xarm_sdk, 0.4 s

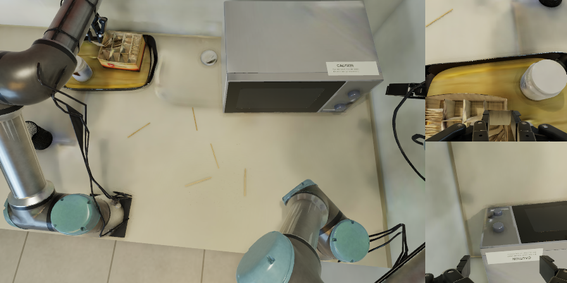R 379 -462 428, 48 0 -88, 0 100 0, 88. L 667 527 153, -33 0 -94, 2 100 0, 32. Camera 11 9 1012, 30 1 -95, 9 -100 1
right.set_servo_cartesian([378.6, -462.3, 428.5, 180.0, 28.7, -179.9])
right.set_gripper_position(850)
left.set_servo_cartesian([666.7, 526.7, 153.3, -179.7, -19.2, 178.6])
left.set_gripper_position(307)

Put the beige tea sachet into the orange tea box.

left.set_servo_cartesian([648.9, 519.6, 107.2, -179.7, -19.2, 178.6])
left.set_gripper_position(142)
